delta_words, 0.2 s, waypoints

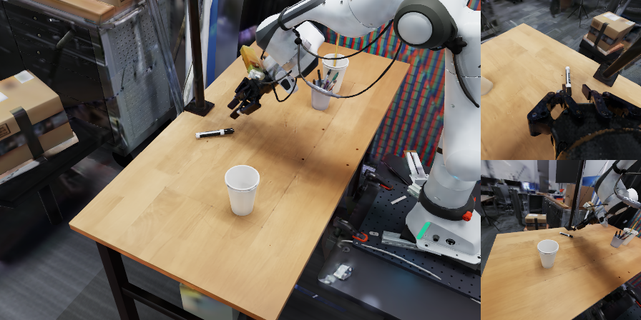R -26 901 1178, -69 71 -13, -19 0 98, 42. Camera 989, 0 69 73, 100 0 0

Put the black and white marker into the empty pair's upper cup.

R left 15 down 59 near 6 tipaway 0 open 1
